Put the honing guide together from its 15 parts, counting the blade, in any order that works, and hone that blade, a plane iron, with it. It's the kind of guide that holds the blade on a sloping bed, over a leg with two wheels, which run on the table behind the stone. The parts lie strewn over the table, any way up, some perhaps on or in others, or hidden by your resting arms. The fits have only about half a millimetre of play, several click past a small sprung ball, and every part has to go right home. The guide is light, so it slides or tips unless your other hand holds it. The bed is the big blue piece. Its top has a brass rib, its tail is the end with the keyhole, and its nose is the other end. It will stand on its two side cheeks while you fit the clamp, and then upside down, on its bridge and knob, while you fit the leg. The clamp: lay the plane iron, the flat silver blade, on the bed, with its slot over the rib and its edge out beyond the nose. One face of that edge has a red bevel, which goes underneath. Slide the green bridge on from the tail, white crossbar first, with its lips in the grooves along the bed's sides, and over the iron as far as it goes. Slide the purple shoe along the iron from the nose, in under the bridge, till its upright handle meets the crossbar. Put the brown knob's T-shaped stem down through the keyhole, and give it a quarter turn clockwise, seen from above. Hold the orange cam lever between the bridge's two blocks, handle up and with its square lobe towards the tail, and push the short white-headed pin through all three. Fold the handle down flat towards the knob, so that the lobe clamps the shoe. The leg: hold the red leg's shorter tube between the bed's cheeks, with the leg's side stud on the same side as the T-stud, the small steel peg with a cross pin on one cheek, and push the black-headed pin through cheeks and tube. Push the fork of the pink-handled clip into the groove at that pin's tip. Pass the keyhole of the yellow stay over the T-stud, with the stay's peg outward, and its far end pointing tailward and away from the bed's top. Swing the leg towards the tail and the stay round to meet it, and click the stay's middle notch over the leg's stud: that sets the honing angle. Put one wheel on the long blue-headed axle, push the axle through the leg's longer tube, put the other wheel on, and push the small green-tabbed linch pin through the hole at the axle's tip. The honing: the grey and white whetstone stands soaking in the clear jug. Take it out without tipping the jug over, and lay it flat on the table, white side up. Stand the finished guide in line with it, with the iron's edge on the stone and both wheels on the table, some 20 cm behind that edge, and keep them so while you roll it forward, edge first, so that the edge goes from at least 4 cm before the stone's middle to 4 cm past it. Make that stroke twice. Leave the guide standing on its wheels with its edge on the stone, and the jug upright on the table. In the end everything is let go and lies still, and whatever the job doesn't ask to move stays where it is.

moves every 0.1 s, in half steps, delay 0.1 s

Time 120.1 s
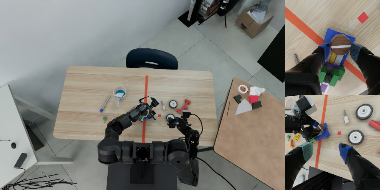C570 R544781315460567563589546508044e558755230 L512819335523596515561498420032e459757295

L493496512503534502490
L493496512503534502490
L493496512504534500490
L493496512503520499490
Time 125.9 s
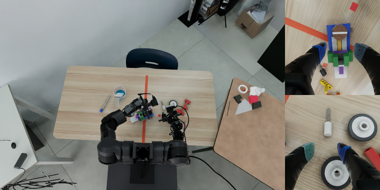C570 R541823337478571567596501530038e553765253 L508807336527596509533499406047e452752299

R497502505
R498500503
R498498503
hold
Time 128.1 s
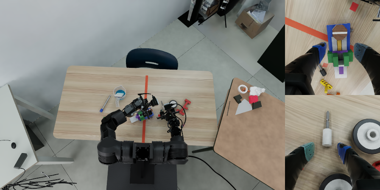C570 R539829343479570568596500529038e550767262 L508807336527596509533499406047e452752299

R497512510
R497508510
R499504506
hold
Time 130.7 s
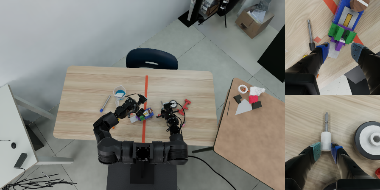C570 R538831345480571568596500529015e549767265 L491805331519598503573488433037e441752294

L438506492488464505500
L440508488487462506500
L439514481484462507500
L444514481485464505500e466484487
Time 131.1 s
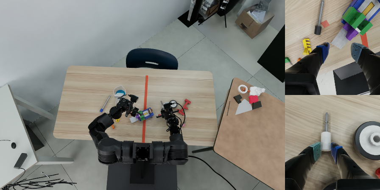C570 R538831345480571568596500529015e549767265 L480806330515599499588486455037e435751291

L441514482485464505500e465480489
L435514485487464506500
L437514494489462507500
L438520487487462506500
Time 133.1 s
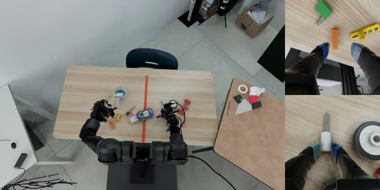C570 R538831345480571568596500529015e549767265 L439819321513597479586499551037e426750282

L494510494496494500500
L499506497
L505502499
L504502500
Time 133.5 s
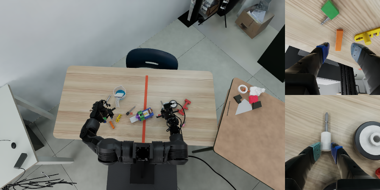C570 R538831345480571568596500529015e549767265 L438821320514596477584501554037e426750282

hold
hold
hold
hold
hold
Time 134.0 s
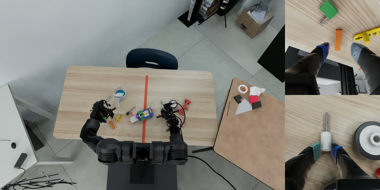C570 R538831345480571568596500529015e549767265 L438821320514596477584500554037e426750282

hold
L501506498
L500510496
L502514492
L503516490500502500500
L504518489
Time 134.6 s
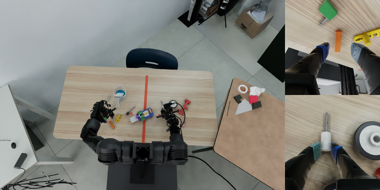C570 R538831345480571568596500529015e549767265 L438822320514597478585500553037e427751282

L503516490
L503516490
L503516490499502502500
L502512492
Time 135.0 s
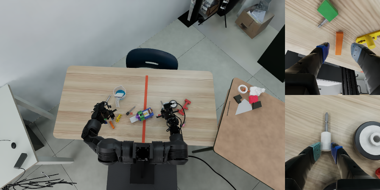C570 R538831345480571568596500529015e549767265 L439825319514597478585500552037e428752282

L504512493
L501514494
L502518492
L502518492
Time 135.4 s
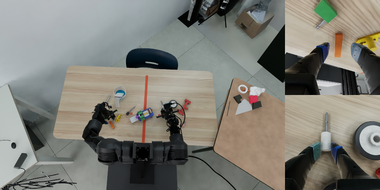C570 R538831345480571568596500529015e549767265 L440827318514597478585500552037e429753282

L503518490
L502518492
L501518491
L502516492e515514495
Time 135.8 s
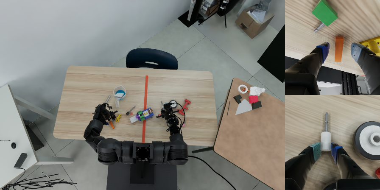C570 R538831345480571568596500529015e549767265 L440830317514597478585500552037e430754282

L502510492e512512495
L507506492
L504504493
L502502497
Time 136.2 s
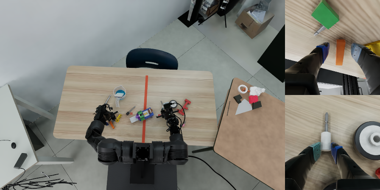C570 R538831345480571568596500529015e549767265 L440832317512597478586501552037e432755282

hold
hold
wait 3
L501500498498500499464
L501500498500500500464
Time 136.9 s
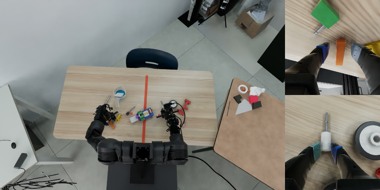C570 R538831345480571568596500529015e549767265 L440832317513597477586501552029e432755282

L499500502500500500479
L497500501500500500488
L499500502500500500488
L500500500500500500488
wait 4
R500486500 L506472501505504499490
R499472502 L514442504512506495490
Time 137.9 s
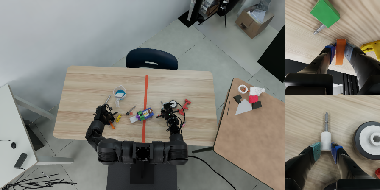C570 R538831345480571568596500529015e549767264 L441831317513597478586500551014e431755281

R501472503 L508444502512506495490
R500470496501500503490 L507458500517512498490
R495466488499500506490 L522462501525518496490
R489464482498500508490 L537462503530520492490
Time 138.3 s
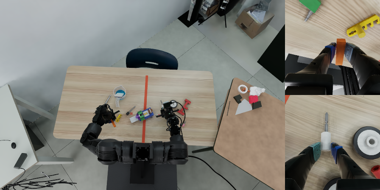C570 R537825345479571567596501529015e550767261 L446821319517598488589490544014e426753275

R485466478499498509490 L534466501530518492490
R483468474498498511490 L533470498528520491490
R484472472497498512490 L535472499528520491490e499506458
R482472471497498512490 L534474501528520491490e504508461
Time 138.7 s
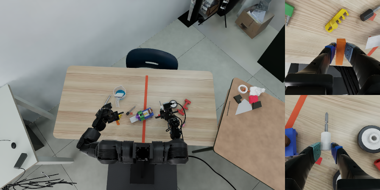C570 R533819340473570566595509530015e551766255 L454813321523597508593476527014e423752268

R482474471498498511490 L541476501528520491490
R480476470497498512490 L548478497528520491490
R480478467496498514490 L544478504531520490490
R480480467497498512490 L540480502529520489490
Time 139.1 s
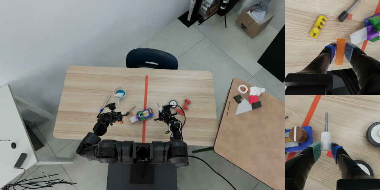C570 R529814335466568565594518531015e551766250 L462808323531591525594466507014e423753262

R480482467497496512490 L539482504528520491490
R478484466496496514490 L539484504530520492490
R478486466496498514490 L541484505530520492490
R478488466496498514490 L542486503528520491490
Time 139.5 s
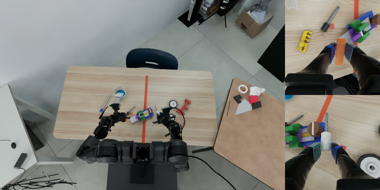C570 R525810328458566563591527532015e551764244 L469803326542582540591461484014e423753258

R478492466496498514490 L544488504529520489490
R478494466496498514490 L544492504529520489490
R475496467496498514490 L544494504527520490490
R477498468496498514490 L541498505527520490490
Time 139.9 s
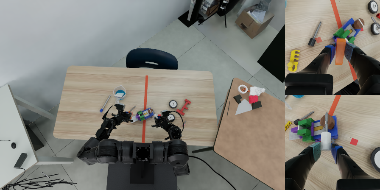C570 R521808322451564560587536533015e551763239 L478800328554568550584461462014e424754257

R475500467495498516490 L542496508530520492490
R475504467496498514490 L541498510530518492490
R475506467496498514490 L544494512531520490490
R473510466495498516490 L541498512529520489490
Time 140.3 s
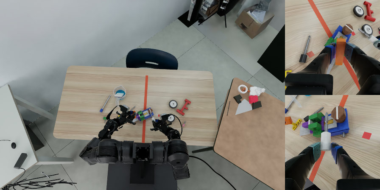C570 R516808316445560558583545533015e550761235 L487799329566553554574467442014e427756257

R474512464495498516490 L542498515531518490490
R474516464495498516490 L542500515531518490490
R474518464495498516490 L546500513532520488490
R474522464495496516490e512494495 L544502516531520490490
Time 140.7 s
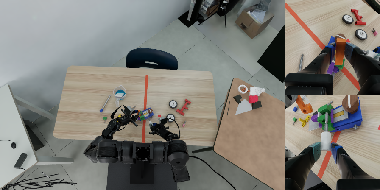C570 R512810310438555556577554533015e549760233 L495799330577536553563477426014e431759261

R473524466494496515490e516496500 L544502516531520490490
R477530473494496510490 L545504519532520488490
R479528484497498510490 L541506517528518491490
R485518494499498506490 L531502513519512495490
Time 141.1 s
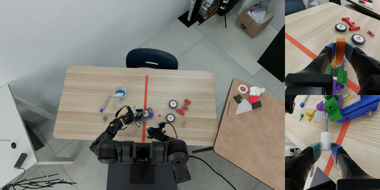C570 R507815304432550554571562532015e550759233 L502801332586520548550490414014e437762268

R488510505e515506518 L514504508512508495490
R491506511e519506520 L501510503509506496490e505496528
R496508511 L496516500505504499490e500494523
R498508511 L495512501505502499490
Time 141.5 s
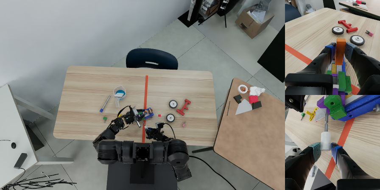C570 R504817304430549553569564533015e551760235 L505804332589513543544496410014e441763273

R497506512 L493510505507502500490
R496506511 L498512499504504500490
R496506511e512504516 L497510501505502499490
R495504509e514502515 L499506502
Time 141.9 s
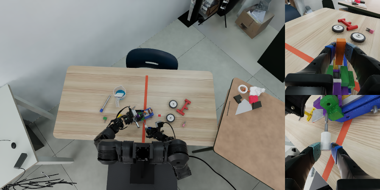C570 R504819306430549553570564533015e552761237 L504806332590511542543498410014e442763275

R498502503
L503498502
L502496501
hold
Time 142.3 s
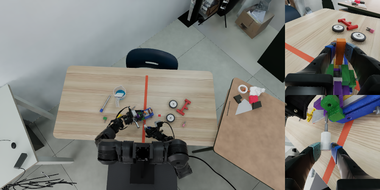C570 R503819306430549553569564533015e553762239 L503807332590510542543498410014e443763276

hold
R505500507502502501490 L501504503
R507500511502504501490 L502510504501500503490
R505502512 L506510506
R502500513500504500490 L507508504501500503490
R501500510 L505504503
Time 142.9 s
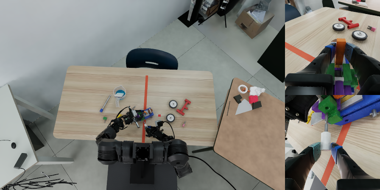C570 R504819308431548554570564532015e553762239 L504809332590512543543500410014e444763277

R500500504 L504500500
hold
Re507500504
Re507500504
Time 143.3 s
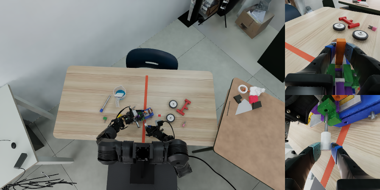C570 R504819309432548555570564532015e553762240 L504809332590512543543500410014e445763278

hold
hold
hold
R495498504
R493496508
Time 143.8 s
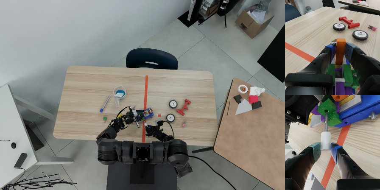C570 R504819309432548555570564531015e553762240 L504809332590512543543500410014e445763278

R491494508
R493498508
R493500508
R492500509
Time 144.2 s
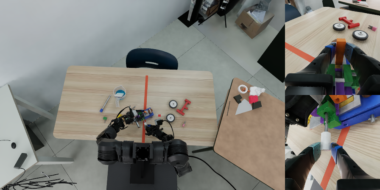C570 R503819310432549555571563532015e553763241 L504809332590512543543500410014e445763278

R494500510
R496500507
R498500503
hold
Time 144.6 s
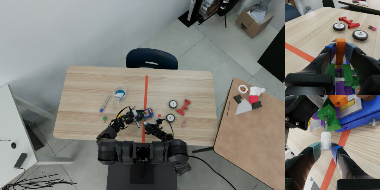C570 R502819312432548555570563532015e552763242 L504809332590512543543500410014e445763278

hold
L494502499499500502490
L488504497496500502490
L488504497
L482506494
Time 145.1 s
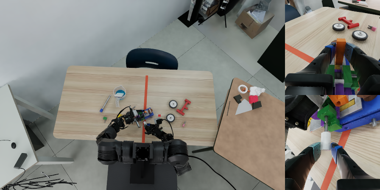C570 R502819312432548555570564532015e552763242 L504809332590512542542500409014e444763277

L482502492
L483502493
L481502493
L480504491
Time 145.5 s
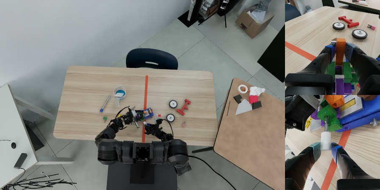C570 R502819312432548555570564532015e552763242 L502809332590513542542500409014e443763277

L482504492
L482504492
L482502492e484492504
L483502493e485492505
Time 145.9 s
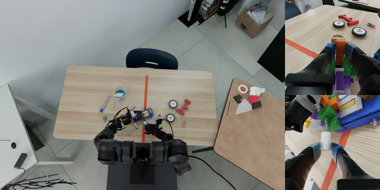C570 R502819312432548555570564532015e552763242 L500809331589513543543500410014e441762276

L487504495
L493500500
L495498501
L496498500
